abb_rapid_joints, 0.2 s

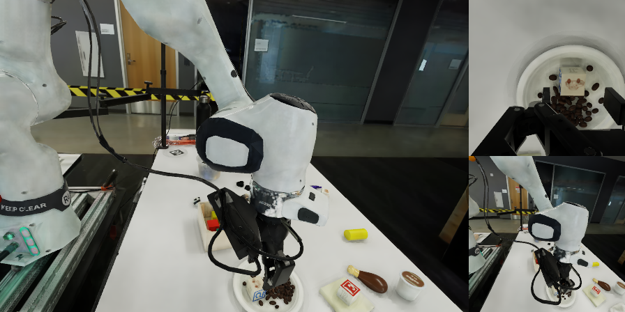R joints -11 16 -11 -133 5 149 -39, 487 -196 69, 0 0 -100, -24 97 0, 61. Camera 351 -505 463, 18 90 -40, 98 -16 9
MoveAbsJ [-10.9,15.8,-10.6,-132.6,5.4,149.1,-39.1], vmax, fine, tool0;
g_MoveTo 60.7;

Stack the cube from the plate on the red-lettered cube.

MoveAbsJ [-11.5,19.2,-9.8,-132.0,6.8,151.8,-40.1], vmax, fine, tool0;
g_MoveTo 61.4;
